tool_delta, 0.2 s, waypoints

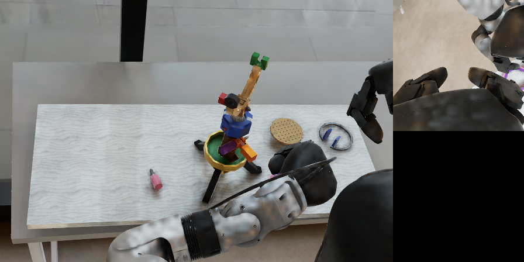R 344 514 424, 9 71 -69, -80 47 38, 31, tips -21 79 124, -19 117 116, -53 60 56. L 229 665 429, -20 86 47, 92 0 40, 29, tips 3 64 128, 2 100 131, 42 40 58. Camera 780, 11 78 62, 99 -14 0

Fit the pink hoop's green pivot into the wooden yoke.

R500500500500500500498t500499500i500500500m500500500 L497507511499502502506t500501500i500499500
